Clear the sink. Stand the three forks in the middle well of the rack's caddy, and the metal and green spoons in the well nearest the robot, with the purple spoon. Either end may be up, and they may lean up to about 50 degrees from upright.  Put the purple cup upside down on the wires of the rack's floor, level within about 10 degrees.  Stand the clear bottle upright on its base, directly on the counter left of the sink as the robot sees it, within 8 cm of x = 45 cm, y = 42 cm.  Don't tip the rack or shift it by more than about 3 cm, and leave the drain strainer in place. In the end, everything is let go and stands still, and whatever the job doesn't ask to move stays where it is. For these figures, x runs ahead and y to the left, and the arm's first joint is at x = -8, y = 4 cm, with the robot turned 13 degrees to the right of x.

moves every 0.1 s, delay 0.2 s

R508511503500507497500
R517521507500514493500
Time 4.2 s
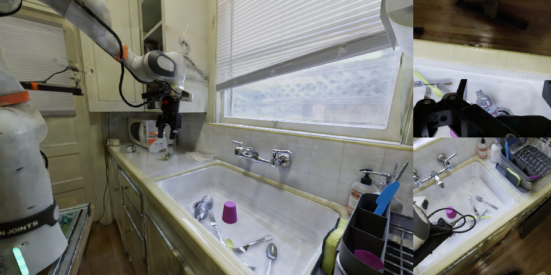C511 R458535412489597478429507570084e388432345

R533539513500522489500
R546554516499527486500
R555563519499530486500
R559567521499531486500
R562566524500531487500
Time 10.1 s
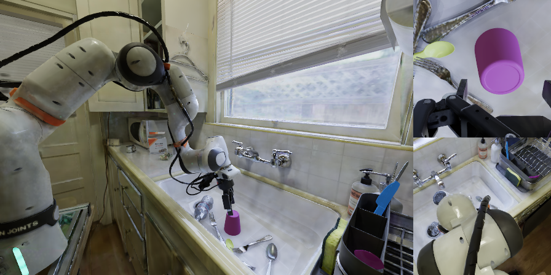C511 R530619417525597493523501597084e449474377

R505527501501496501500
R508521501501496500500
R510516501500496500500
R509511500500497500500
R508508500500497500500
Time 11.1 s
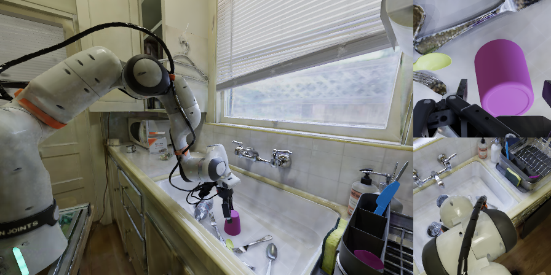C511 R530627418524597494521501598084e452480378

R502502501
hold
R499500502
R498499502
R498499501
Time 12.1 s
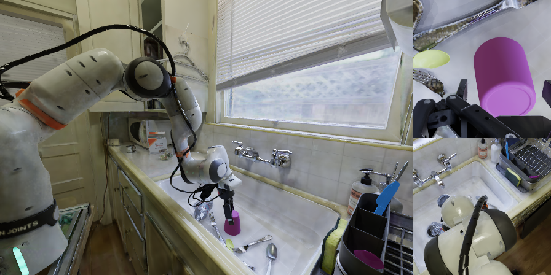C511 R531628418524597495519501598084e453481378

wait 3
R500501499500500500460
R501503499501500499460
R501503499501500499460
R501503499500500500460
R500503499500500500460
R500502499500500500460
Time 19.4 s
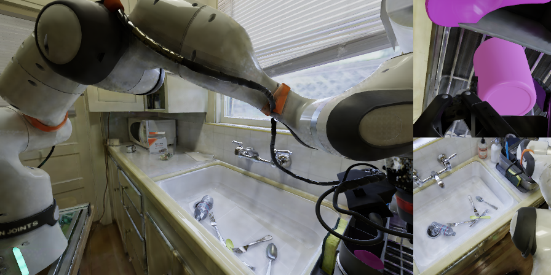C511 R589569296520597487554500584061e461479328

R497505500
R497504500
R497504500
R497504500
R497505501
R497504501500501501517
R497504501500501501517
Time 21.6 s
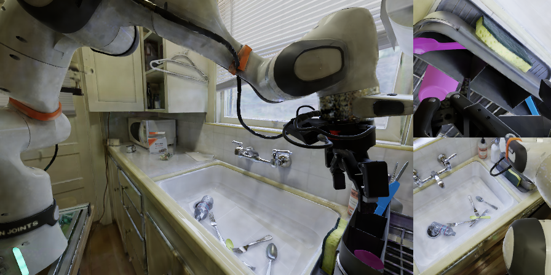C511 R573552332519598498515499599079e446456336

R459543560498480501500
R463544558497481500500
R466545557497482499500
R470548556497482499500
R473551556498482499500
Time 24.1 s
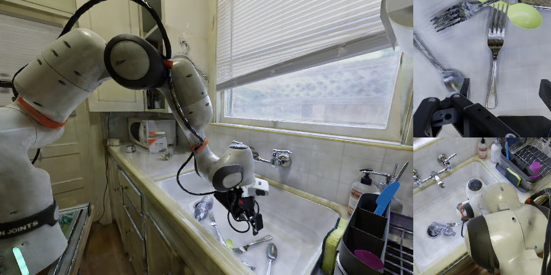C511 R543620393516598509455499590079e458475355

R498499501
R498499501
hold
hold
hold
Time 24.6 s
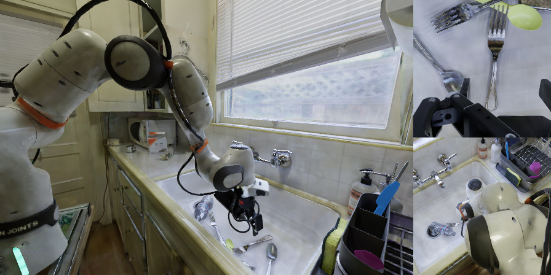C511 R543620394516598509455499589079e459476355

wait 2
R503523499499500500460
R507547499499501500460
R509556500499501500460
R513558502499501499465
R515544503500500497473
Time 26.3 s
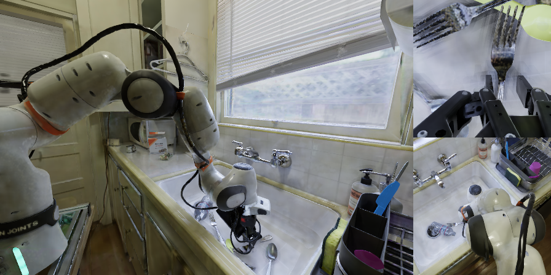C511 R545639394514599508456499590030e464491357

R502502501
hold
hold
hold
hold
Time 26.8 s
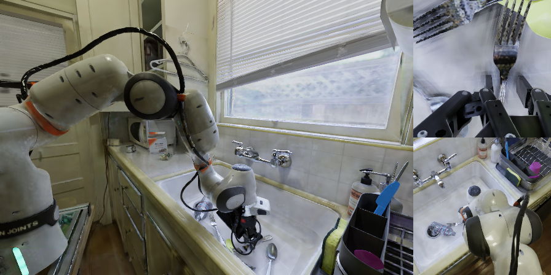C511 R546640394516598508455500589030e464492358

hold
hold
hold
R499499500500500500470
R499499500500500500470
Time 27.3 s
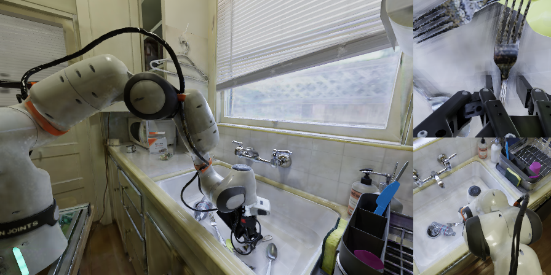C511 R546640394516598508456500590030e464492358

R499498500500500500473
R499498500500500500483
R500483498500499500489
R501469496500499500489
R506443487494491497489
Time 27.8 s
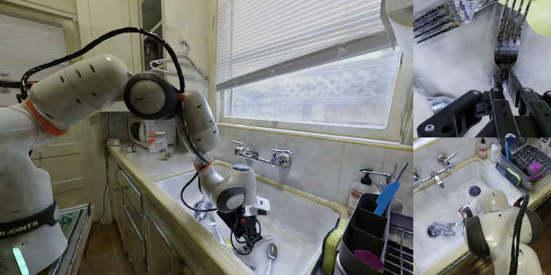C511 R546639394516598508456500590012e464490358

R508421478488484494490
R508408467482477493490
R506402460477473493490
R504403456474471495490
R504407453473471496490
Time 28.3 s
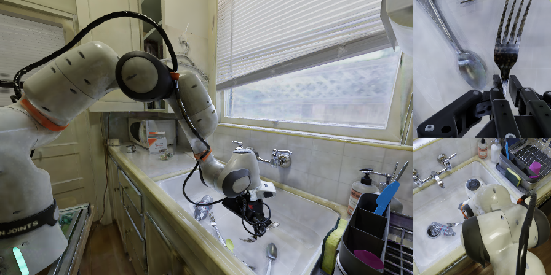C511 R555617389527596500443516581012e459479359

R505411451471470497490
R507414450470470498490
R509416449469471499490
R511417450468471500490
R512418450466472502490
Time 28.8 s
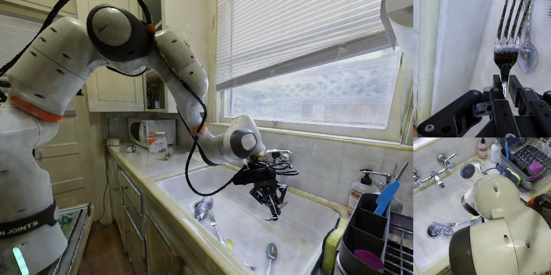C511 R564584374540589479423545546012e447461359

R514419449465472503490
R517420449463473505490
R521420448462474506490
R525421447459475507490
R528422447458476508490
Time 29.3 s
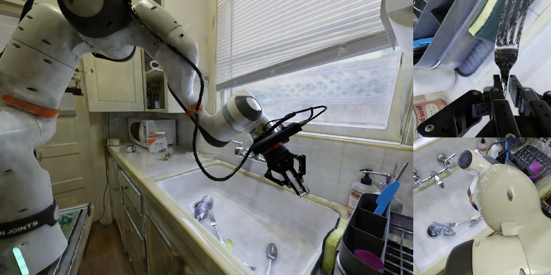C511 R572555356551576459416555497012e440452356

R531425445455477511490
R533427444452478512490
R533438447453482513490
R532450452456485514490
R528469463464489512490
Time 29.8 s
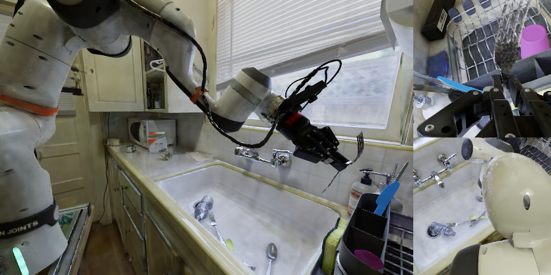C511 R584528336560553440421532448012e438451355

R525483473470492511490
R518493484480496508490
R512497492487498505490
R508496497492500503490
R505495498494500503490
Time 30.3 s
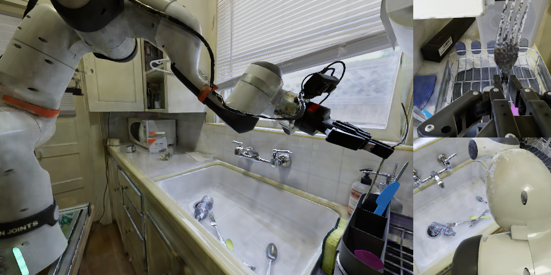C511 R590522326563539432425506434012e441453355

R504494497495500502490
R503495497495500502490
R503497497496501502490
R502499498
hold
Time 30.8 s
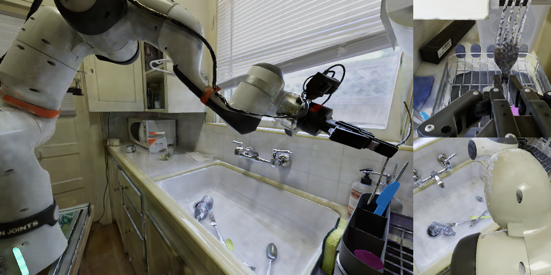C511 R591520325562537431425502433012e442454355

hold
hold
hold
hold
hold
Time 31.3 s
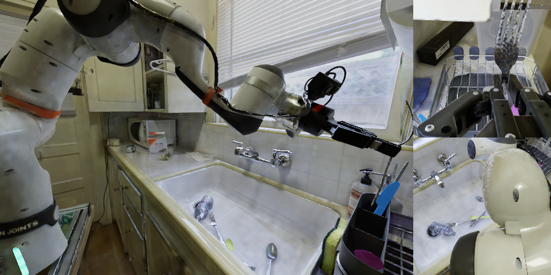C511 R592520325562536430425500434012e443455356

R498510502
R497520504501500499490
R498530505
R498538505
R500543505
R503544505501500497490
R506544506501500497490
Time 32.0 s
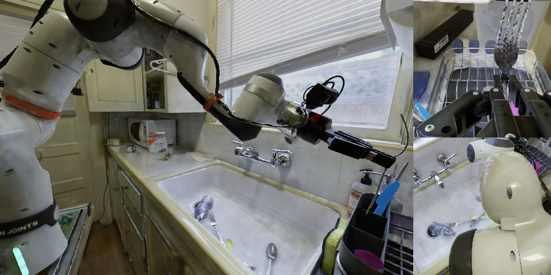C511 R592530326561537430425499434012e445458358

R509544507501499497490
R510536506502499497490
R511529504503499498490
R510522502504499499490
R509519501506499500490
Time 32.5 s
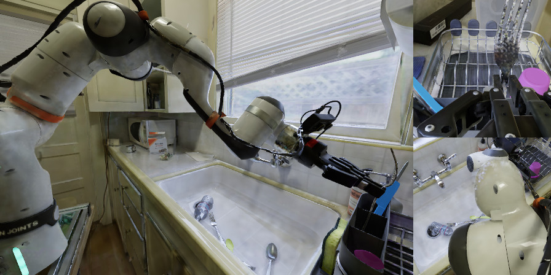C511 R592545328559538429424498435012e450464360

R507515500506499499490
R506511500506498499490
R505508501505498499490
R504506502505498499490
R504505502505498499490
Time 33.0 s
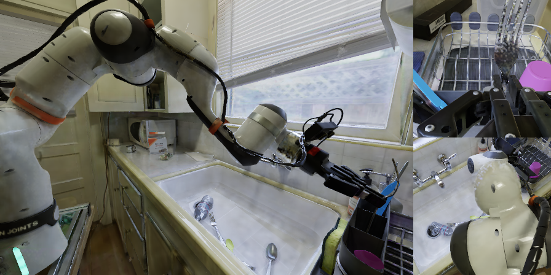C511 R593549327559539429424498435012e452467360

R503506503505499499490
R503505501504499499490
R501503500
hold
hold
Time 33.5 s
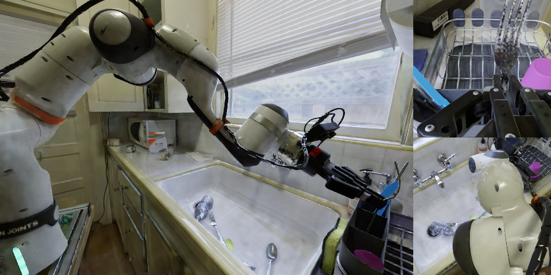C511 R594550328560541432425501434012e452467359

hold
hold
hold
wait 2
R500499500499500500531
R499498500499500500531
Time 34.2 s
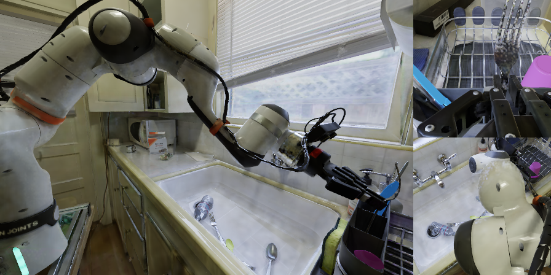C511 R594550328560542432425502434012e453467359

R499498500499500500529
R499498501499500500520
R489496511503500503512
R480494521506500506500
R462506536513500514500
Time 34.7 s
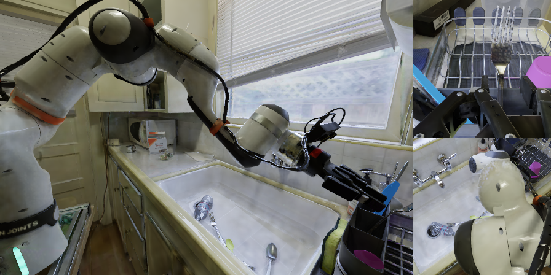C511 R595550328561541432425501434042e452466358

R444520547519499522500
R434538548522498527500
R431551544524497529500
R433562537525496529500
R436569532526495529500
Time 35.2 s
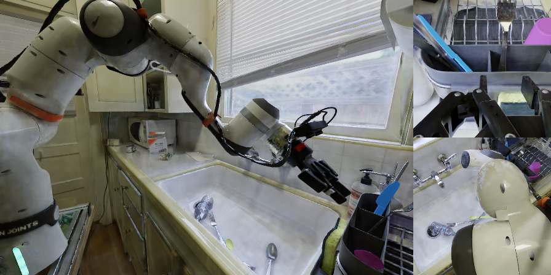C511 R582558345550565443425500434042e449462357

R440572529526495528500
R442573529527495527500
R444573530527494526500
R446575531528494526500
R447576532529494526500
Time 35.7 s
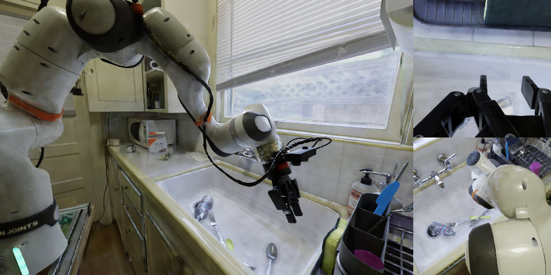C511 R561584356524592470427497432042e450461349

R448577533530494526500
R453571530525495521500
R457565527520495516500
R468553522513496510500
R478543519508497506500
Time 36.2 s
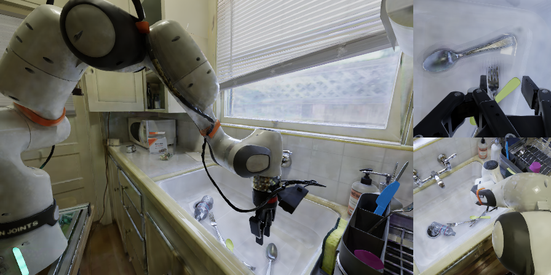C511 R543609365497600500431498428042e456469339

R487527514505498503500
R493515510504498502500
R497507507503498501500
R498503506503498501500
R498503505503498501500
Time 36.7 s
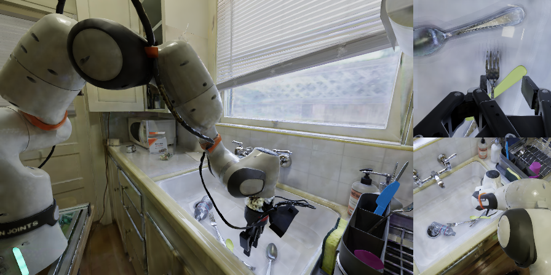C511 R538620369493600505431499427042e460475336

R497503505502498501500
R497504504
R498503503
R498503502
R500502501
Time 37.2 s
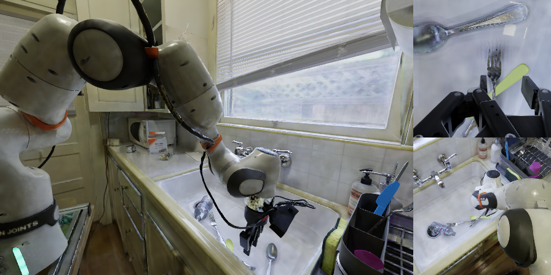C511 R537620370492599507433500426042e460476337

hold
hold
R501500498
R501500498
R501500498
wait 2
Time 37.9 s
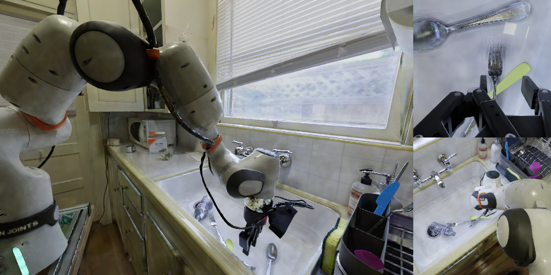C511 R537620370492599507433500426042e460476337

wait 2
R499524501500501499500
R499549501
R498558502
R498558503
R501543503
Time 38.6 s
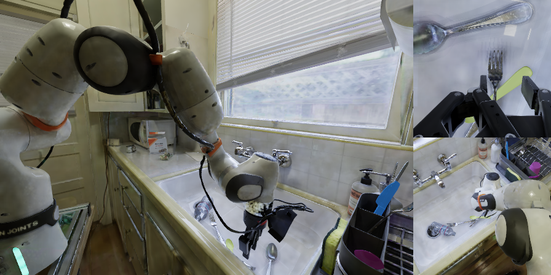C511 R536628370493599507433500426042e462480338

R504527502
R506513501
R506505500
R505501499
R503500498
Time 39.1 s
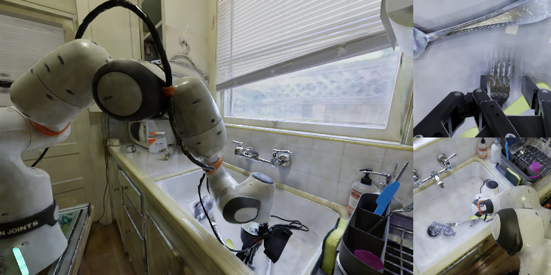C511 R536640372492599508432501427042e466489339

R501501498
R500501498
hold
hold
hold
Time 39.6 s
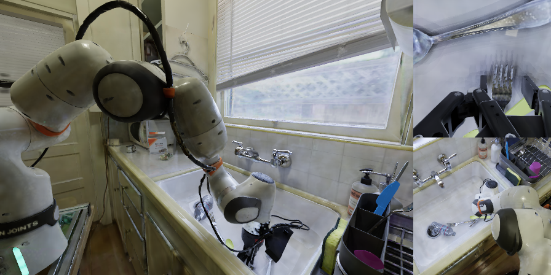C511 R537640371493600507433500426042e466490339

hold
hold
hold
R500500500500501500460
R500499500500501500460
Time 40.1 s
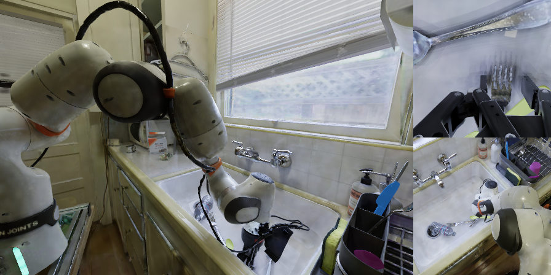C511 R537640371493600506432500426042e466490339

R500499500500501500461
R500499500500500500471
R502485498500501500477
R504470497499501500477
R510444489493502495477
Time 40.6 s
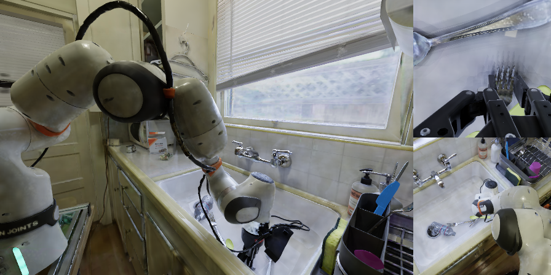C511 R537640371493600506432500427023e465488339

R514421483488502491490
R515405475482502487490
R512398471479502486490
R511397468478503485490
R510400466479503485490
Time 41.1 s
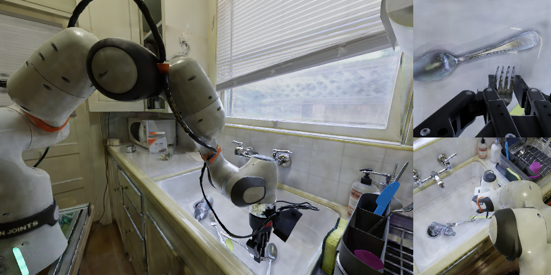C511 R548619366507600494430501428023e460477343

R510403463479503485490
R511406461479504485490
R512408461480504484490
R513409463480504484490
R514410464481504484490
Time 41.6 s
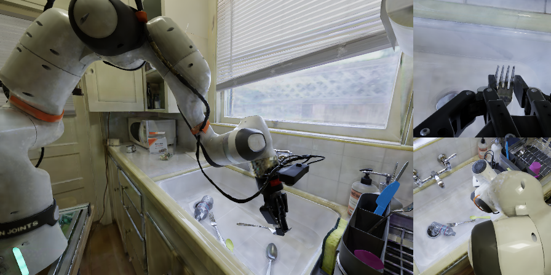C511 R560585354529590469429499430023e448460351

R515411464481504484490
R517411464481504483490
R521410463481504483490
R524410463481504482490
R526411464481503482490
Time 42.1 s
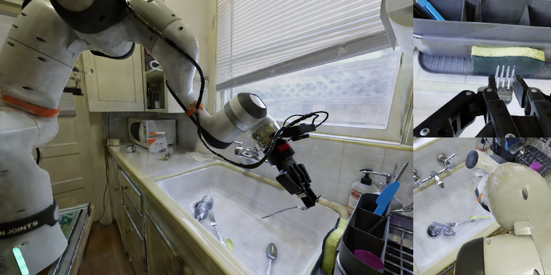C511 R570554341547571448427498431023e439452353

R527412463481503481490
R528413463480503480490
R527421464480503480490
R526430466481503480490
R522450472484503482490
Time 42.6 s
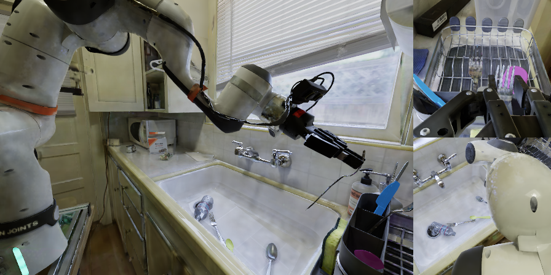C511 R583522327561542433426500432023e436449354

R519467477486503485490
R513484487491503490490
R508493494495502494490
R504495498497502496490
R501493499498502498490
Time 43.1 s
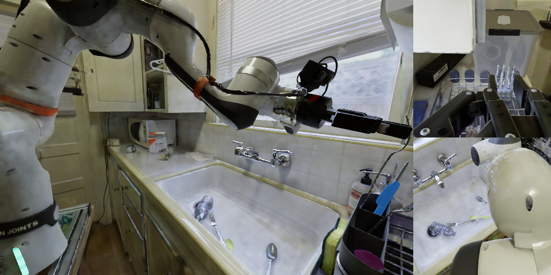C511 R589511319566522428426502433023e438451355

R500492498498502498490
R499493497499502498490
R499495498
R499498498
hold
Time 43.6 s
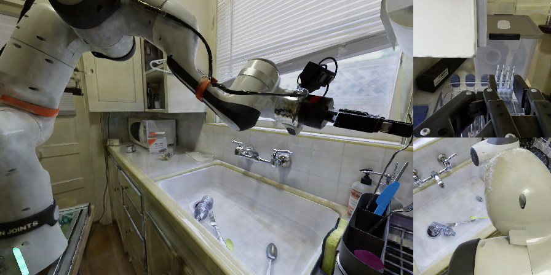C511 R590509319566519427425502434023e439451356

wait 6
R498510503498500500490
R496519505496500500490
R495530505496500500490
R494537503497500500490
R492542499
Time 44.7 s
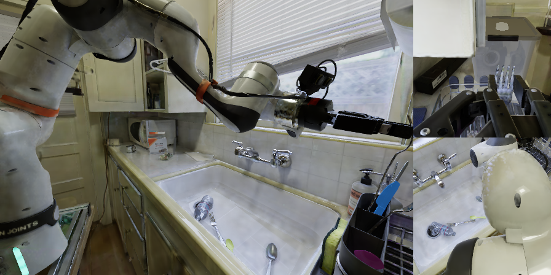C511 R589512320565517426425501434023e440453357

R491544495
R489545492
R488545491
R491538492501500501490
R494530493502500502490
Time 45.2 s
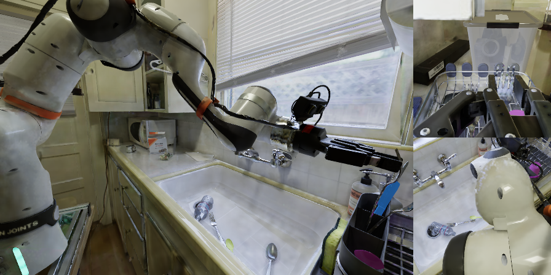C511 R588529319565516426425501434023e444457359

R497523494503499503490
R499519494504499504490
R500514495504499504490
R500511497504499503490
R500508498504499503490
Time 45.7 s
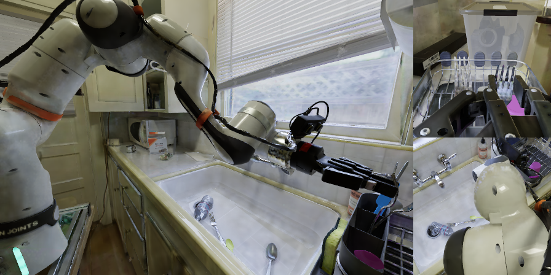C511 R587537317564517425424500435023e446460360

R501507500504499503490
R501507500504499503490
R501507500504499502490
R500505499503499502490
R500503500
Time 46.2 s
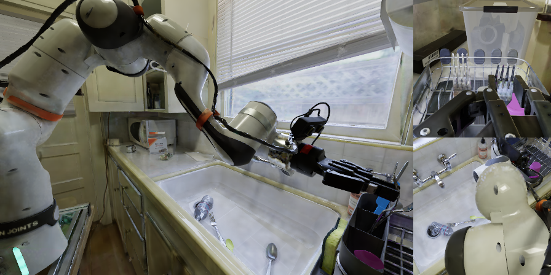C511 R587538317564519426424500434023e447460360

hold
hold
R499498501
R498498501
R498498500
